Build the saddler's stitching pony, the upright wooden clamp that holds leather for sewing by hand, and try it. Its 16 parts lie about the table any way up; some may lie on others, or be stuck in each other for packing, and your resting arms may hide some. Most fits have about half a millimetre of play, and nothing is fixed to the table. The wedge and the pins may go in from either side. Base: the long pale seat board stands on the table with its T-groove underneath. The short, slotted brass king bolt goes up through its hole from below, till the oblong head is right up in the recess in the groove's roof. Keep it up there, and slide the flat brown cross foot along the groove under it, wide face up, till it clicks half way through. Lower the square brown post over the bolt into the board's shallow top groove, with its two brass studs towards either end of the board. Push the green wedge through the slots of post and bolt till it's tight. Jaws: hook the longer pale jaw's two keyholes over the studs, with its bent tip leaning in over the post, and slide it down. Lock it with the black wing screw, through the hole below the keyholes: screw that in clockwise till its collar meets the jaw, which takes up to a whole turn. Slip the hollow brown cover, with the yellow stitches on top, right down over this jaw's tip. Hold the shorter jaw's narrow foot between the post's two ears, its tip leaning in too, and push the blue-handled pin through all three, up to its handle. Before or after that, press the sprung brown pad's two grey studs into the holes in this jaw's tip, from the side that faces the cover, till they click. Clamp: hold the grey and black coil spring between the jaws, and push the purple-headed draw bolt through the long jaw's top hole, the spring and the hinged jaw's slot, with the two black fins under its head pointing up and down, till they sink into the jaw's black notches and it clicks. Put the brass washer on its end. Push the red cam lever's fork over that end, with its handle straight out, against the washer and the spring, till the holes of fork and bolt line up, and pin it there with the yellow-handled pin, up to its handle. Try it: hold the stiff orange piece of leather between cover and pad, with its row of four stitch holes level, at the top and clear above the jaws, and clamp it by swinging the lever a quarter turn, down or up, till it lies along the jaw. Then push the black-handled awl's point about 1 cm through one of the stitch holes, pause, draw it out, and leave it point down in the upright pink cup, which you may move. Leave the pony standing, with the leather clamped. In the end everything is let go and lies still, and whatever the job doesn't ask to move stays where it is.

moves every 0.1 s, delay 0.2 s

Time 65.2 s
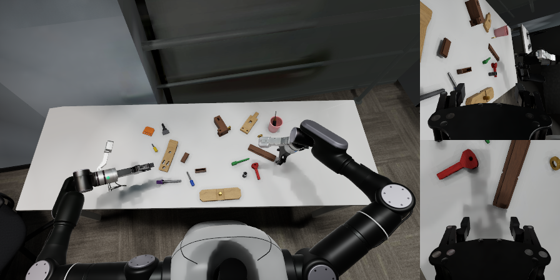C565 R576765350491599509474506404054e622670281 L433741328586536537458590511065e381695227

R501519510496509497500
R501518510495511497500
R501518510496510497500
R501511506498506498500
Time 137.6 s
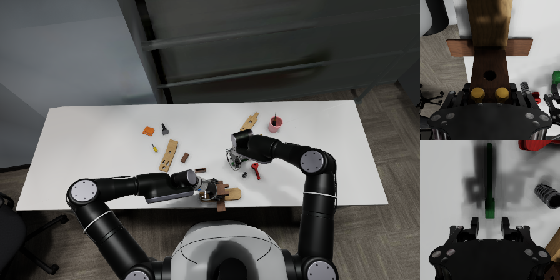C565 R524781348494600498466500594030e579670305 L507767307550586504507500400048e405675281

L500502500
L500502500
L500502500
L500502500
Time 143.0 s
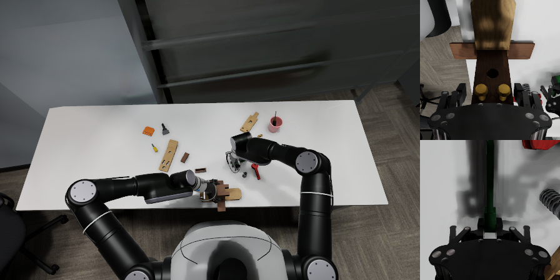C565 R526782347495600496466502594014e579673305 L503761306551586502506499400062e401673277

R510491500500512500490 L468484515501498497500
R506493501500508500490 L478489511
R507492501500509500490 L476498511501499494500
R508491500500513500490 L471505511501500490500
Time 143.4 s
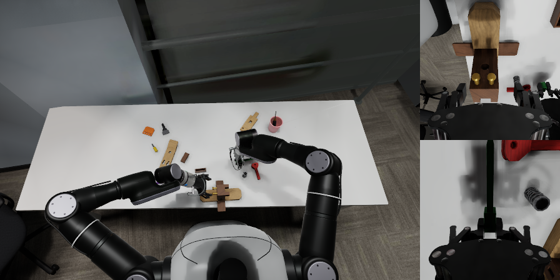C565 R530779347495600496480503598014e584669304 L493755310555583503506500400062e393672267

R509491501500513500490 L467508512499497491500
R507492500500512500490e515504496 L487518502499498493500
R506493500500512500490e516505496 L505529495500499494500e497523499
R505494499500512501490 L512535488499500494500e500526505
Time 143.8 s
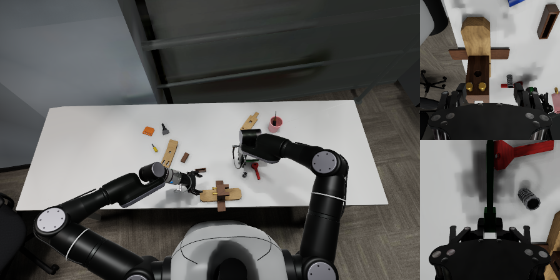C565 R534776347495600497499503600014e588668303 L486760312565576505507501400062e389677261

R503496499500508501490 L509523492499499496500
R502496499500509500490 L511522492499499498500
R502495499500512499490 L517525491500500497500
R502494499500512500490 L518529487499500497500
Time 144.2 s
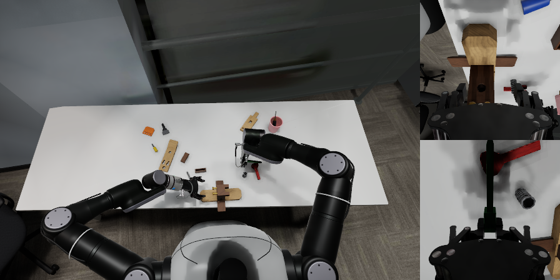C565 R536774347495600498514503599014e592670302 L491769309569572506507501400062e390684263

R501495498500515500490 L516529491
R500495498500519500490 L516528494
R496496497499519500490e503505499 L510518497e507514509
R494497497499519500490e500504501 L503507498e501509501
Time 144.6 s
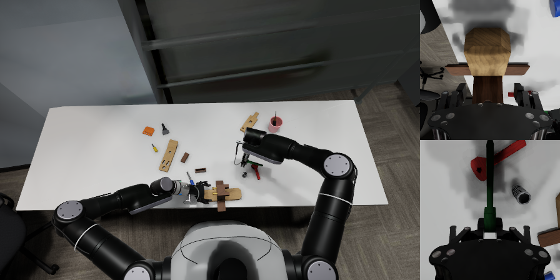C565 R537773346496600499533503594014e594672301 L497779307571571506508500400062e392688267

R494498500500519498490
R492499499500519499490 L499501502
R487501498500519500490
R487502499500519499490
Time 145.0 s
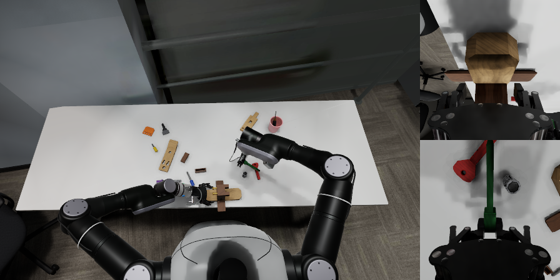C565 R534772345496600499559503581014e593674302 L498780306571571505507500400062e393690268

R484503499500519499490e477479506
R486504500501519498490e473475506
R487504503502518497490
R483506502500519498490
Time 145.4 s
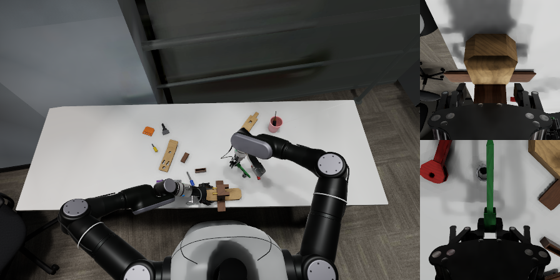C565 R526774343496600499581504558014e586672304 L498781306570571505508500400062e393690268

R479507501500519498490
R478508501501519498490
R477510499500519498490
R478511498500517499490
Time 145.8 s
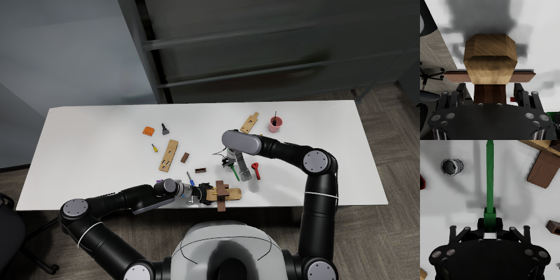C565 R517777342498600499595502532014e577670305 L498781306570571505508500400062e393690268

R486507499500510499490
R488505499500508499490
R487505501500509500490
R486505499500508500490e494515502
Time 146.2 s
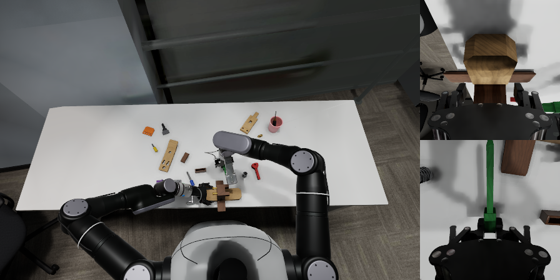C565 R511780342500600500599500516014e570673306 L498781306570571505508500400062e393690268

R489504500500507500490e496515502
R490503499499504501490
R495501497
R497500494
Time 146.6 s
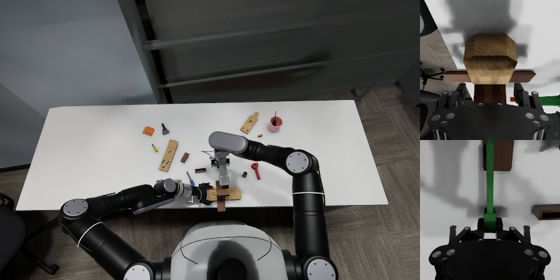C565 R507781342500600499600500508014e569676306 L498781306570571505508500400062e393690268

R498500492
R498499493
R498499494
R498499497e504504500
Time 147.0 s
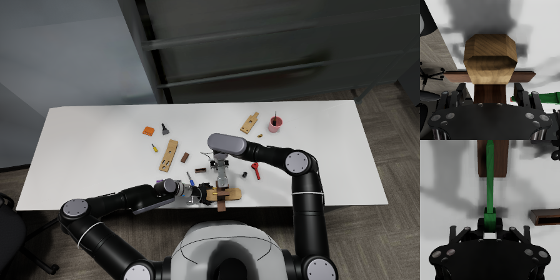C565 R507782339500600499600500508014e569677307 L498781306570571505508500400062e393690268

Re504505500
hold
hold
hold
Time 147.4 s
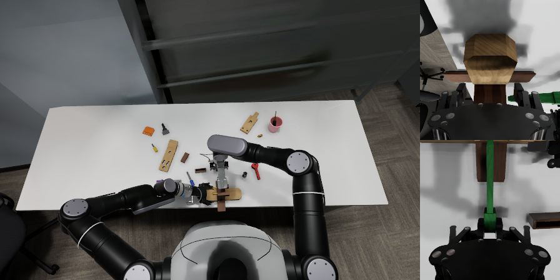C565 R506782338500600499600500508014e569677307 L498781306570571505508500400062e393690269

hold
L503505500
L506509500
L506509499
L505507499
L504506500
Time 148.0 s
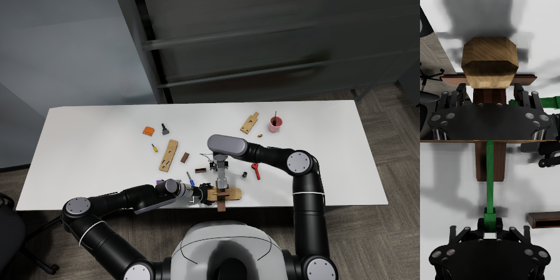C565 R506782338500600499600500508014e570677307 L500784306570571505508500400062e395692270

L504506500
L504506500
L504506500
L504505500
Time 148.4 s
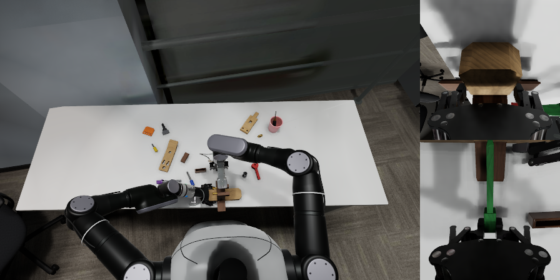C565 R506782338500600499600500508014e570677307 L501786306570571505508500400062e396693272

L503503500500501500460
L501500500500501500460
L500499500500501500460
L500499500500500499460
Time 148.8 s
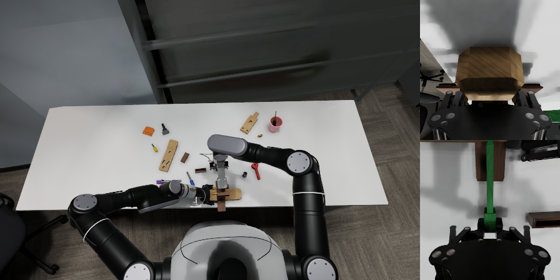C565 R506782338500600499600500508014e570677307 L502787306570571505507500400054e397694273

L501499500500500499460
hold
hold
hold
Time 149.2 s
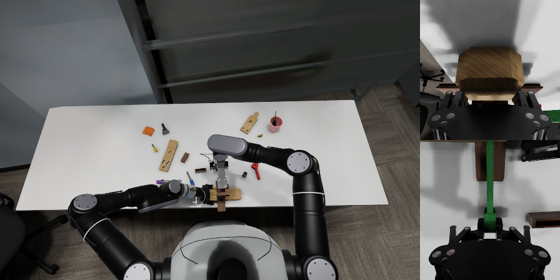C565 R506782338500600499600500508014e570677307 L502787306570571505507500400054e397694273

hold
R500500499500501500490
R501499498
R500499495
R500499494
R499499493
R500499494
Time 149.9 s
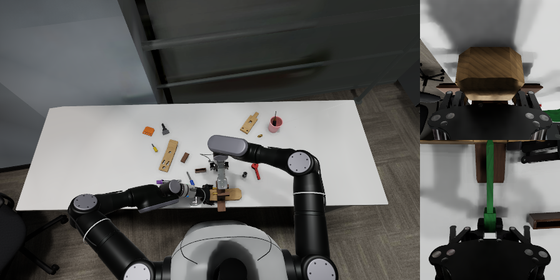C565 R507782337500600499600500507014e570677307 L502787306571571505507500400054e397694273

R500500495
R500501496
R500502495
R500502495
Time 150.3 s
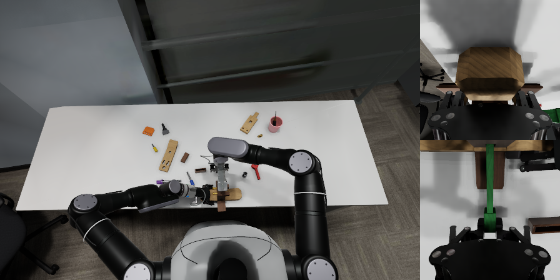C565 R507782335500600499600500507014e571677306 L502787306571571505507500400054e397694273

R500501494
R500501493
R500500493
R500500493
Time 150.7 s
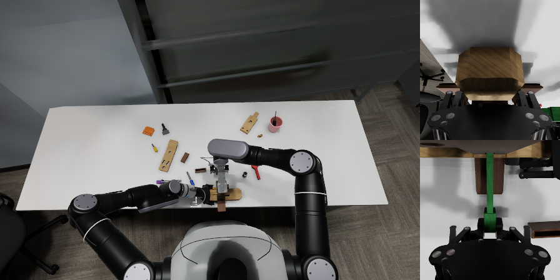C565 R507782333500600499600500507014e572677306 L502787306571571505507500400054e397694273

R500500493
R500499493
R500499493
R500499493
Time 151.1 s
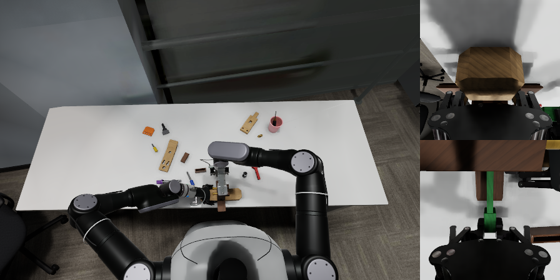C565 R507782330500600499600500507014e573676306 L502787306571571504507500400054e397694273

R500499492
R500499492
R499500491
R500500491
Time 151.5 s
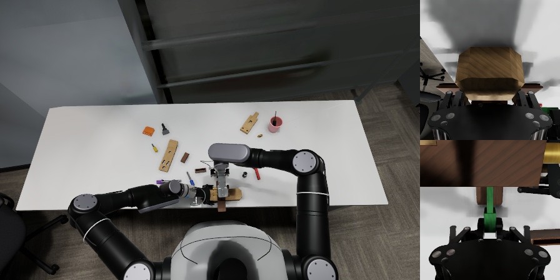C565 R507782328500600499600500507014e573675306 L502787306571570504507500400054e397694273

R500500492
R500500493
R500499493
R499499494
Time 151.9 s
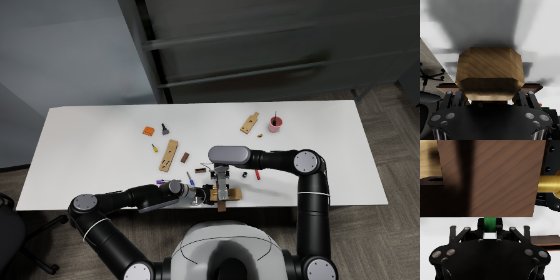C565 R507782326500600499600500507014e574675306 L502787306571570505507500400054e397694273

R499500493
R500500491
R500500492
R499500492
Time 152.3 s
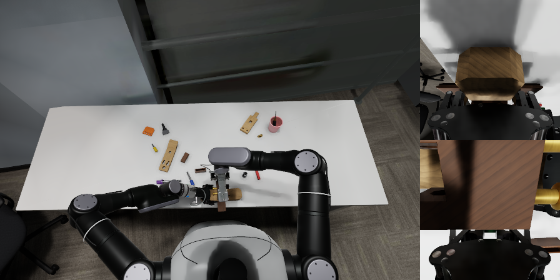C565 R508782324500600500600500507014e575675306 L502787306571571504507500400054e397694273

R499500491
R499500491
R500500490
R500501489
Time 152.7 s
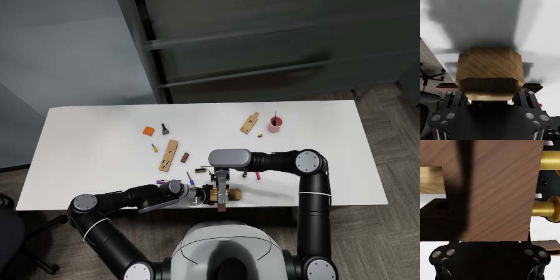C565 R508781322500600500600500507014e575674306 L502787306571571504507499400054e397694273

R499501489
R499501488 L499501502
R499501486 L499500503
R498501486 L498500503
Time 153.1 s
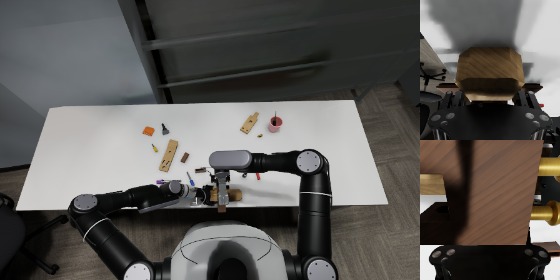C565 R508781322500600501600500506014e576674306 L502787305571570504506499400054e397694273

R500500500500500500490 L498500505
R500500500 L498500506
L498500506
R500501497 L498500504
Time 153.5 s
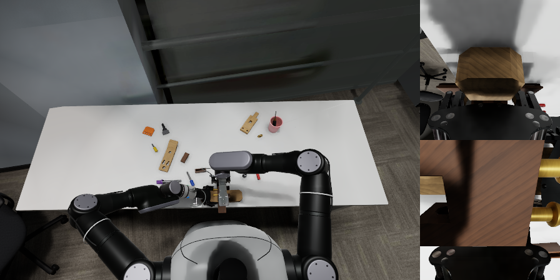C565 R508781322500600502600500505014e576674306 L502787305571570504506499400054e397694273

R500501496 L498500503
R500501496 L498500503
R500501496499499500517 L498500503
R500501496499499500517 L498501503
R500501496499500500514 L499500502
L501500498
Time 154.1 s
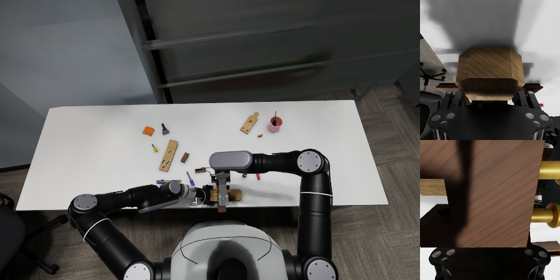C565 R508781321500600501600500506028e576674306 L502787307571571505507500400054e397694273

L501500498
L501500498
L501500498
L501500498
L501500498
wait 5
L500500500500500500514
L500500500500500500513
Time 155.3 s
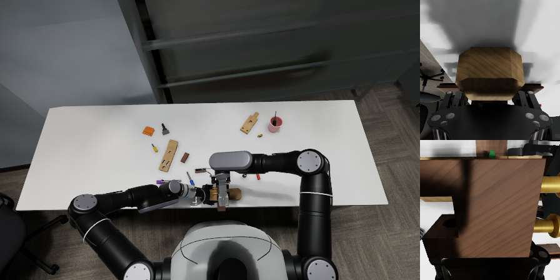C565 R508782321500600501600500506029e576674306 L502787306571571505507500400054e397694273

L500500500500500500511
hold
hold
hold
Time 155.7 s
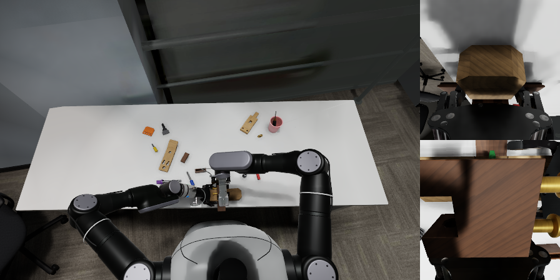C565 R508782320500600501600500506029e577672305 L502787306571570505507500400065e396693272

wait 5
R500480500 L491485499
R500461499 L482470498
R500465502501503507500 L478473505499494502500
R501481503501508514500 L477484511498489504500
R504491503500511516530 L477492514498485504500
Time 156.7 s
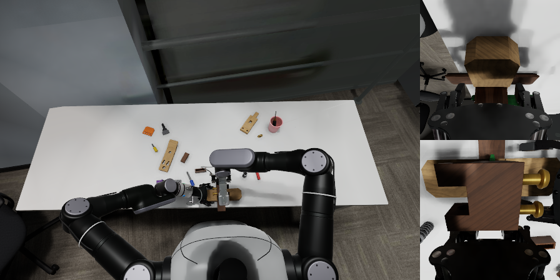C565 R508771320493600501600507502029e583670304 L495779307568573507512498401065e392690266

R504493503499511517530 L477495517499483504500
R505494503499511517520 L475497518498483504500
R506494503499511516500 L473497521498483504500
R503496501499506510500 L482498515499489502500
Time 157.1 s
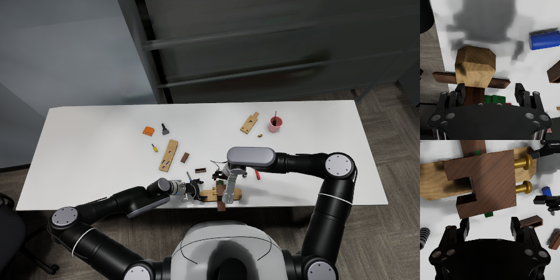C565 R510769322473596502595527487059e596670300 L486778313562577518532496405065e388688261

R504496502500505509500 L482498514500490501500
R504493503500507512500 L475498519500487502500
R506494503499507510500 L476498518500488502500
R505494503499507510500 L476498519500488501500
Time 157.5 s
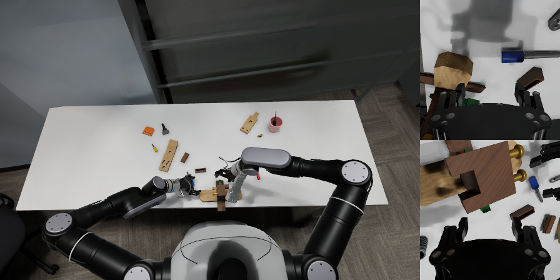C565 R511767323458590505588542478059e607673295 L477778319555579527549497413065e386687256

R504493504500508512500 L472499522500487501500
R506494504500507511500 L473500521500488502500
R506494503500507511500 L473499521500488501500
R506492504499508512500 L472499522500486501500e497505491
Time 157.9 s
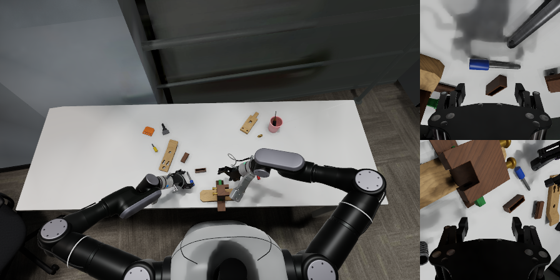C565 R513764325443582510576556467059e617676287 L466778328547580536564497423065e385688252

R506494503499507511500 L473499521501487501500e497506492
R506493504499507512500 L475500519501487500500
R506492504499508513500 L472500521501485500500
R506494504500507510500 L477500517501488500500
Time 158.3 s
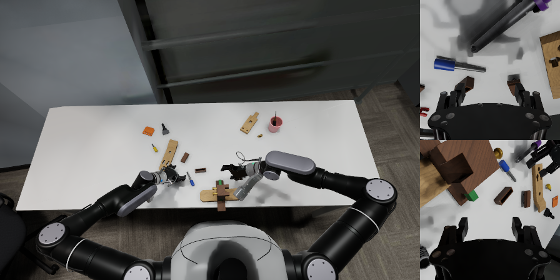C565 R515761327433573514563566460059e623679282 L456777335539581544576498435065e384689250

R506493503500508511500 L478500517502487500500
R507491505499509514500 L475500519502484500500
R506495503499506510500 L482500513501489499500
R506496503499507510500 L485500511502489499500
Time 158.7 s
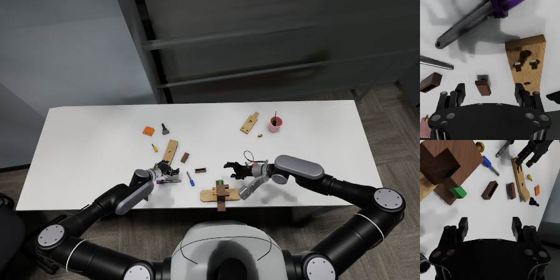C565 R517758329423560523545576453059e628682275 L446777343529580553588500452065e384689249

R506493504499509512500 L484501512503486499500
R506496502499507509500 L488501509502490499500
R503498501499505509500 L493505507501494499500
R503497501499505509500 L495507508501495500500
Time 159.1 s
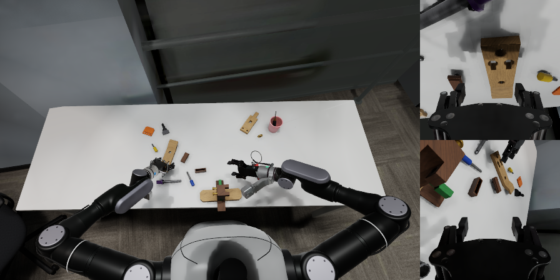C565 R519756331418549530529580448059e631684270 L440777347522578559594500466065e384690250

R505499501499505507500e504509491 L496508507500496500500
R504499501500504506500e503508492 L497506506500497499500
R502498501500503505500 L497504505
R503497502499505508500 L499503502
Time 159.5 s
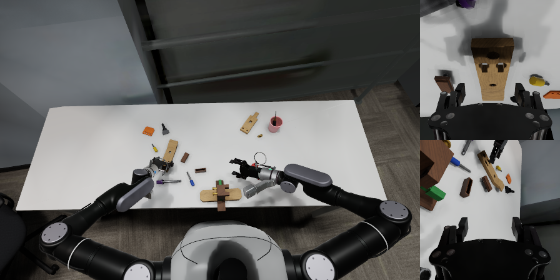C565 R520754332415539536515583446059e633687267 L438780350518577561596499472065e385691251

R504494504500509513500
R505498502499507510500
R504502500498507511500
R504499503499510515500
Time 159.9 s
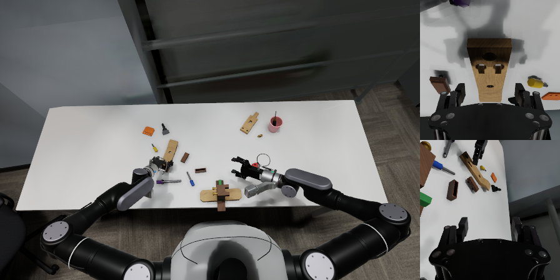C565 R521752334414526545497583445059e633689266 L438780350518577561596499472065e385691252

R503503499499506509500
R501504497
hold
hold
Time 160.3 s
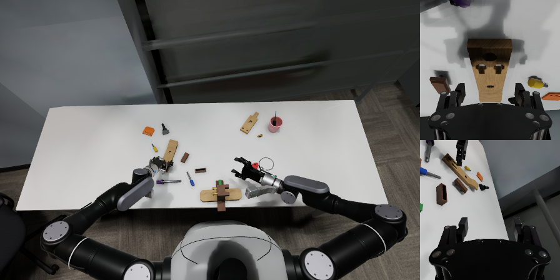C565 R522752334416518550484582445059e633691266 L438780350518577561596499472065e385692252

hold
L501506503
L501511505501499500500
L501512504
L501511501
L501509502
